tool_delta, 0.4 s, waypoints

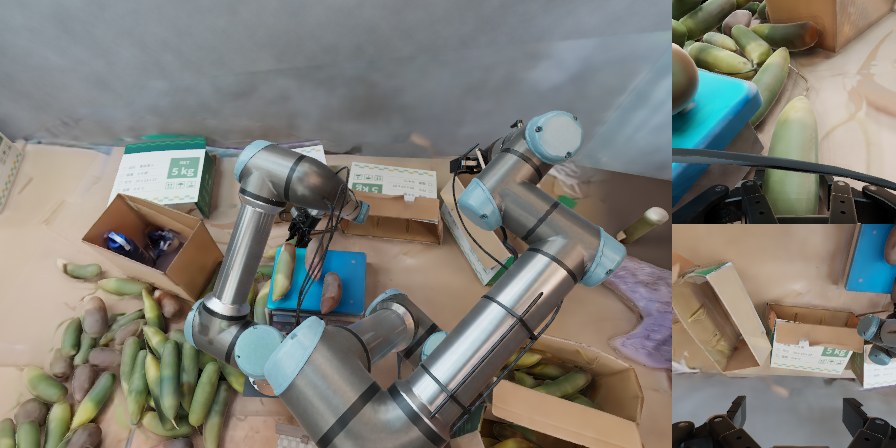R 320 643 525, 1 86 50, -100 0 2, 88. L -184 1244 640, -55 69 -48, -46 23 86, 51. Camera 1272, -1 86 51, 100 1 0

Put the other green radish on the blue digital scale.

R500500500500500500501 L509503478500500499459
